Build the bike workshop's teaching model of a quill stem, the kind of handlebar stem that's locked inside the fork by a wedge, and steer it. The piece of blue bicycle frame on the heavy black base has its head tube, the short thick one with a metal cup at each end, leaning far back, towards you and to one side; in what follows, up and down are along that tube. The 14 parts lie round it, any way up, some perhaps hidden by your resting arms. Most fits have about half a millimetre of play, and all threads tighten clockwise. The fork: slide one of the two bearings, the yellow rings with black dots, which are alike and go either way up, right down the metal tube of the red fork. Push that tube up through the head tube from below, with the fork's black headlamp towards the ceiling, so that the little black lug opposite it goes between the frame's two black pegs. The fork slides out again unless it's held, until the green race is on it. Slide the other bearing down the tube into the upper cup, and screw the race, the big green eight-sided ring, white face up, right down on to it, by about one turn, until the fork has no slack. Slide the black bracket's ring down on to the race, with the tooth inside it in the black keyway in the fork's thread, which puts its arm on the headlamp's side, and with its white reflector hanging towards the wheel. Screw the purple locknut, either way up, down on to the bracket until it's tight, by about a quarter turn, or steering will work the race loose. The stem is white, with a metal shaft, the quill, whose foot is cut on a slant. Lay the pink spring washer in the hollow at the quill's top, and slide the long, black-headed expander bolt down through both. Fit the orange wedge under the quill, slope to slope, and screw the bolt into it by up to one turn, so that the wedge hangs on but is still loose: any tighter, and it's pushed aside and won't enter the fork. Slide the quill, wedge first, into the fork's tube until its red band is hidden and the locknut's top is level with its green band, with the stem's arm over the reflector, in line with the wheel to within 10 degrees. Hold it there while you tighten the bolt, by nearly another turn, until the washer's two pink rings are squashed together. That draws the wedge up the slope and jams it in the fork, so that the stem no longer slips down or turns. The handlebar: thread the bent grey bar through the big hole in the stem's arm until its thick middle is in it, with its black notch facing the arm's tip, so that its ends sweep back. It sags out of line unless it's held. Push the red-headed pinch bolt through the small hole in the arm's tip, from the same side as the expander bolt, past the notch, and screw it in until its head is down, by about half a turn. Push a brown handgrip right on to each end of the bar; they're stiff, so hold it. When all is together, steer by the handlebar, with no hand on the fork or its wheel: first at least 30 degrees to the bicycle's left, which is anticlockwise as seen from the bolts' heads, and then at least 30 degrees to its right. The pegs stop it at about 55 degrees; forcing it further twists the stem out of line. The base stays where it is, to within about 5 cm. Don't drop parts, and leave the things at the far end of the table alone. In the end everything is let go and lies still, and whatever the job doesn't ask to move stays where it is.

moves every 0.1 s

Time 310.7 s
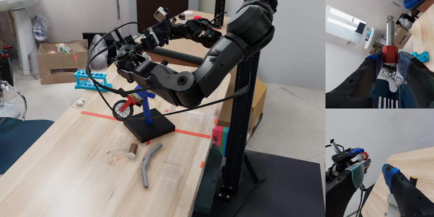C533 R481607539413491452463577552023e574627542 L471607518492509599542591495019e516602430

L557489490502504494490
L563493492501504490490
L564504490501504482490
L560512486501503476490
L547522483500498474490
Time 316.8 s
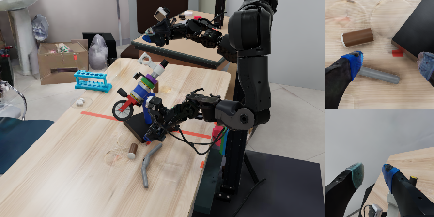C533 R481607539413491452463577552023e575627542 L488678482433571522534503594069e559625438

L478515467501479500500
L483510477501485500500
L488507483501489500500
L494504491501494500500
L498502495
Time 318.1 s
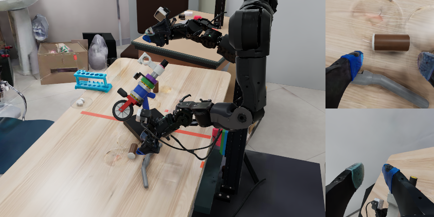C533 R481607539413491452463577552023e575627542 L480684474430571508514502599069e557626442

L490512501
L494507501
L495506502
L494506502
L494506503
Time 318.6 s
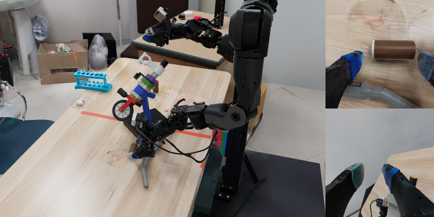C533 R481607539413491452463577552023e575627542 L477687474430571508514503599069e553627445

L495505502
L495505502
L495504502
L496504502
L498502502500500500460
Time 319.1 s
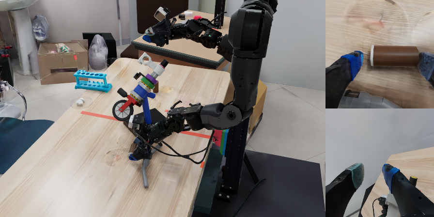C533 R481607539413491452463577552023e575627542 L475690474430571508514503599063e551627447

L499501502500500500460
L500500502500500500460
L500500501500500500460
L500500501500500500460
L500500501500501500460
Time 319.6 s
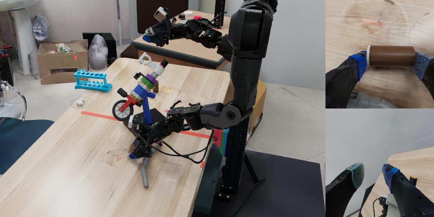C533 R481607539413491452463577552023e575627542 L474690474430571508514502599054e550628447

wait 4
L501486501501500500490
L501471503502501499490
L500452510507502499490
L502444515511504499490
L503439522516505499490
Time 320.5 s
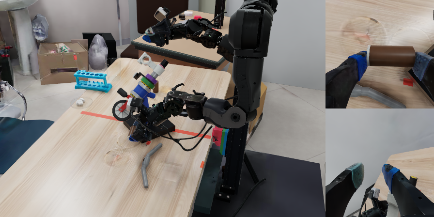C533 R481607539413491452463577552023e574627542 L475671480433572520518490598054e552626442

L504441524518505497490
Re497501495 L505442526519506497490
Re497501494 L504441526519506497490
L503441528520506497490e492503510
L502441530521506498490e489504516
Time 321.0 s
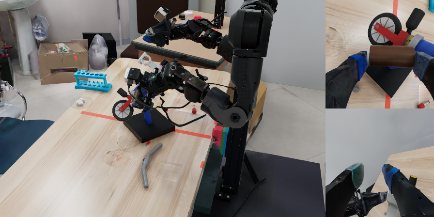C533 R481607539413491452464577552023e574627541 L478647492442567546524460588054e550626441

L505442533523507497490
L505443533523507496490
R510487497506502503518 L504447531523506496490
R521473493512505505518 L504451531523506496490
R527469488517507508510 L505456531523506495490
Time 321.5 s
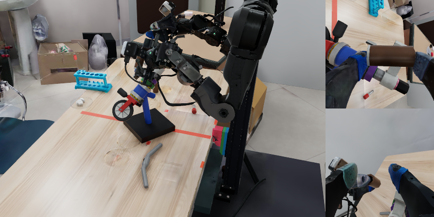C533 R486601537411493455463568563040e578627540 L481620510456544578529424558054e543627451

R527473484521508510500 L506458533524507495490
R518488480522509510500 L505467527520506495490
R509501476521509510500e527498492 L503475521515504496490
R500517476518507508500e523497496 L501487511508502498490e494499501
R495526477516504506500 L500495504503501499490e495499493
